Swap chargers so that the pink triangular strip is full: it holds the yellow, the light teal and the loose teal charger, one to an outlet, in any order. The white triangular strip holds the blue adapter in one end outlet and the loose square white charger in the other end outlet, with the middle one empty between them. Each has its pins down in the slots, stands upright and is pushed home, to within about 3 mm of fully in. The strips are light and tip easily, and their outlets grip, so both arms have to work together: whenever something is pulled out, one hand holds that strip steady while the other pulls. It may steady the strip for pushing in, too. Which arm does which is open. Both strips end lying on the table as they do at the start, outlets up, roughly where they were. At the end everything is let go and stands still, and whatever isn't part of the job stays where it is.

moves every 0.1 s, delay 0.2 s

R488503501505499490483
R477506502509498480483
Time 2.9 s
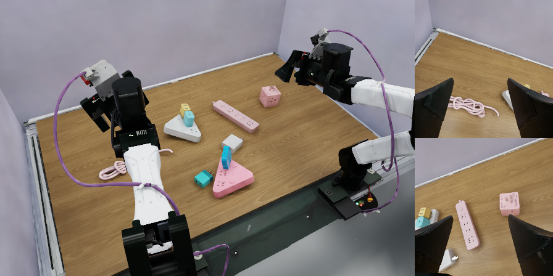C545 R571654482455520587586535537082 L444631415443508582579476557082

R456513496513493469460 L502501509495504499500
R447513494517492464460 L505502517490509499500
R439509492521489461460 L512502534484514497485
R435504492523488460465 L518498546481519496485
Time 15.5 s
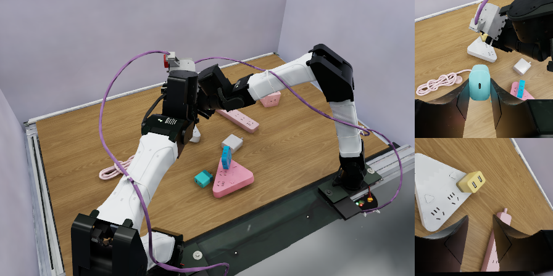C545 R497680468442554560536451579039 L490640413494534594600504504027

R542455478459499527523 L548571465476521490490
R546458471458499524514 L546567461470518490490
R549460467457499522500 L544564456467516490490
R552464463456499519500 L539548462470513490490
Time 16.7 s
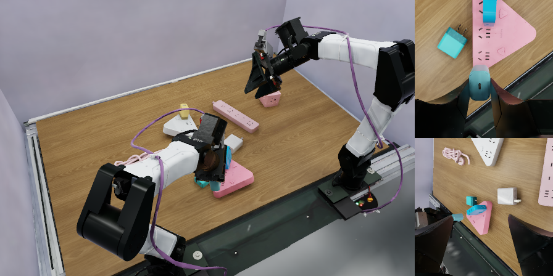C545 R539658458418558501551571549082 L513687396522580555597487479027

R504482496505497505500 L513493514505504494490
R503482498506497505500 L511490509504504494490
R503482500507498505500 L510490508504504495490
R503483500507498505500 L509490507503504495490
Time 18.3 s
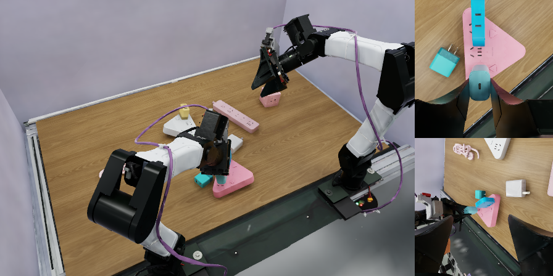C545 R542653455416554498546575548082 L517688402529576558595483475027

hold
hold
hold
hold
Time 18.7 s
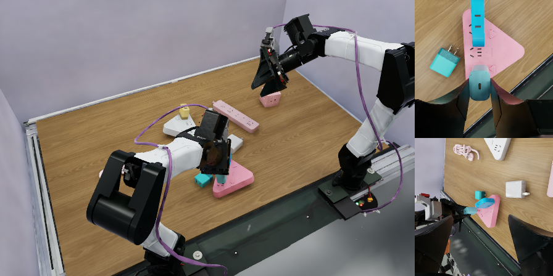C545 R542653456416554498546574548082 L517687402529576558595483475027

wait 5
L500504500499499501490
L500506500
L501507500
L501509500
L501508500
L501508500
L501509499
L501509499
L501509499
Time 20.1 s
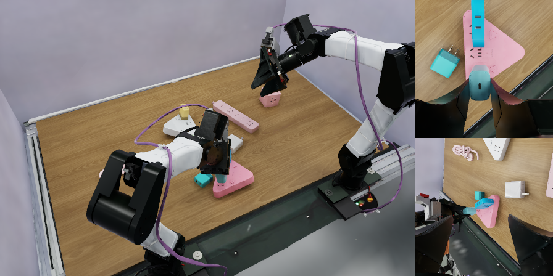C545 R542653456416554499546574548082 L517687402529576559595483475027

L501508498
L500506497
L500505497
L500503497
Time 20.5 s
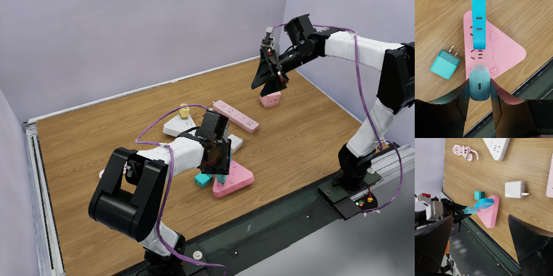C545 R542653456416554499546574548082 L517688403528576558596483476027

L500502498
hold
hold
hold
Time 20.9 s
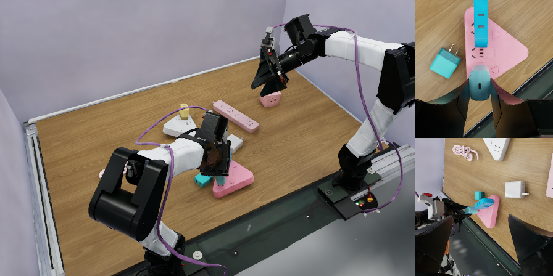C545 R542653456416554499546574548082 L517689403528577558596483476027

L501499499
L501498499
L501498499
L501498499
L501498499
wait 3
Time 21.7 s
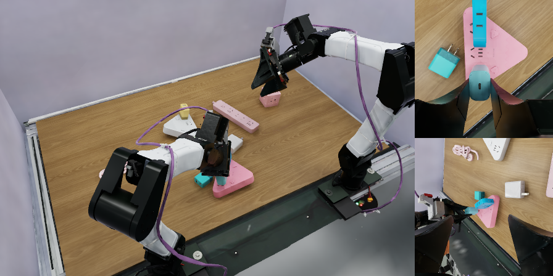C545 R542653456416554499546574548082 L517689402528577558596483476027

hold
hold
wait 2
L500498501
L500498501
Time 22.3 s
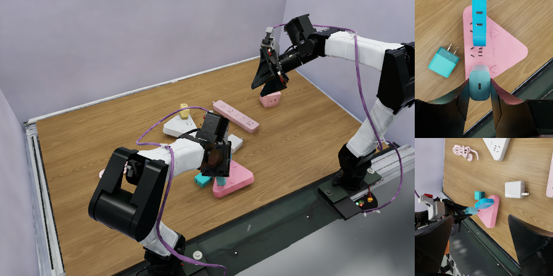C545 R542653456416554499547574548082 L517689402528577558596483476027

L500497502
L500497502
L500497502
L500497502
L500498502
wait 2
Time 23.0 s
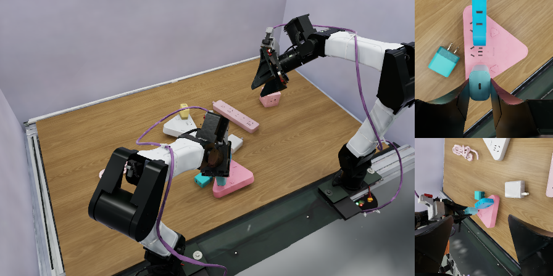C545 R542653456416554499547574548082 L517689402528577558596483476027

hold
L500505499498500501490
L500509498496500501490
L500513498495500502490
L499517497494500503490
L499516496494501503490
L499511497496500502490
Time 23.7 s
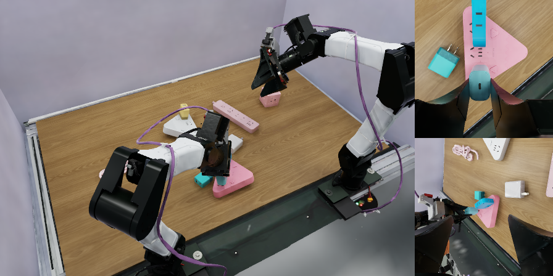C545 R542653456416554499547574548082 L517690402527578557596483477027

L499508498497500501490
L499507498
L499507498
L499506498
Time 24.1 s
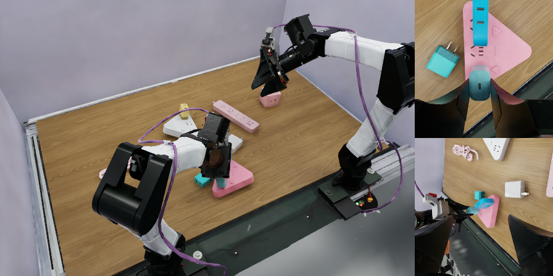C545 R542653456416554499547574548082 L517692402527579555596484477027

L499506498
L500504498
L499504498
L499503498
L499503498
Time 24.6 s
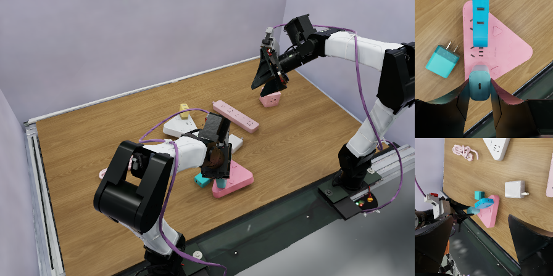C545 R542653456416554499547574548082 L517692402526580554596484477027

L499503498
L499503498
L499503498
L499503498
L499503498
L499503498
L499502498
L499502497
L499502497
L499502497
L499502498
L499502498
L499502498
L499502498
L499508494497500501490
L498514490496501502490
L494523480491501504490
L491531469486502506490
L487536460481502508490
L484541453478503510490
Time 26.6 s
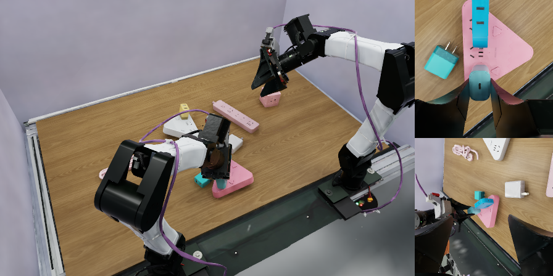C545 R542653456416554499547574548082 L517694402527580554596484477028

L484540453478503509490
L485536456480503509490
L485535457480503508490
L485535457480503508490
L485535457480503508490
L486535457480503508490
L486535457480503508490
L486535457480503508490
L490524470486502506490
L494513482492501503490
L499503495498501501490
L502496505503500499490
L501498503502500500529
L501499503501500500529
L501498503501500500525
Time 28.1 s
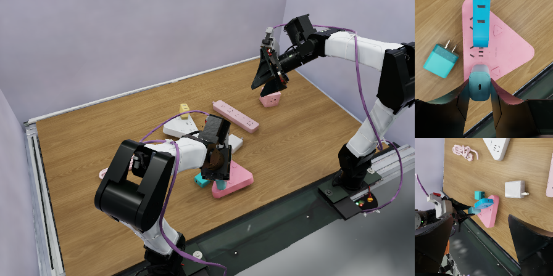C545 R542653456416554499547574548082 L517694401526580553596484477029

L502495505
L503493506504500499500
L503492507504500498500
L503492507504500498500
